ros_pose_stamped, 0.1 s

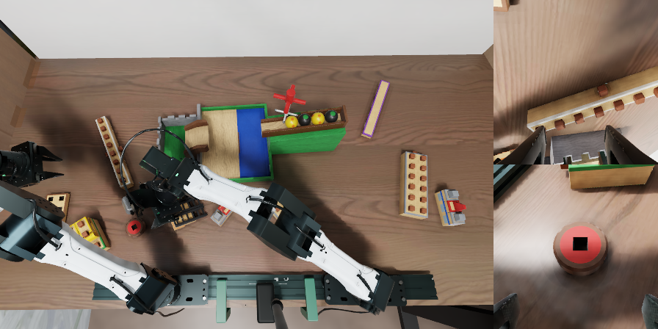R 193 317 55, -40 64 -65, 86 51 -3, 77. L 306 555 123, 24 -31 -92, 96 20 18, 39. Camera 60 37 806, 34 2 -94, 0 -100 -2
right_pose: {position: {x: 0.1928, y: 0.3168, z: 0.0552}, orientation: {x: -0.453, y: -0.788, z: -0.195, w: 0.368}}
right_gripper: {position: 0.0769}
left_pose: {position: {x: 0.3059, y: 0.5547, z: 0.1227}, orientation: {x: 0.631, y: 0.749, z: -0.043, w: 0.196}}
left_gripper: {position: 0.0390}

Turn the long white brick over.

right_pose: {position: {x: 0.1940, y: 0.3140, z: 0.0683}, orientation: {x: -0.448, y: -0.789, z: -0.206, w: 0.367}}
right_gripper: {position: 0.0775}
left_pose: {position: {x: 0.3385, y: 0.5450, z: 0.1011}, orientation: {x: 0.570, y: 0.789, z: -0.081, w: 0.214}}
left_gripper: {position: 0.0395}
